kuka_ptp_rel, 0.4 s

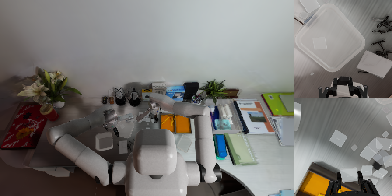R joints 94 5 -119 -67 28 24 62, 457 -16 75, 0 0 -100, 86 50 0, 36. L joints -114 57 136 -110 -69 61 -22, 347 274 83, 0 0 -100, -87 -50 0, 24. Camera -140 40 1234, 57 0 -82, -1 -100 0

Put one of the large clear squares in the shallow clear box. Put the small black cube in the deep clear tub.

R: PTP_REL {A1 0.17, A2 -0.08, A3 -0.29, A4 0.00, A5 0.49, A6 -0.09, A7 -0.18}
R: GRIP(21.5)
L: PTP_REL {A1 -0.06, A2 -0.04, A3 0.09, A4 0.00, A5 -0.05, A6 -0.01, A7 0.00}
L: GRIP(7.8)
